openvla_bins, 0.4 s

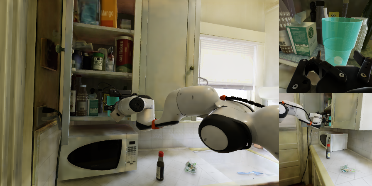R -177 104 907, -49 14 86, 87 3 49, 88. Camera 529, 5 -100 0

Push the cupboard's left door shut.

126 127 66 103 139 165 255
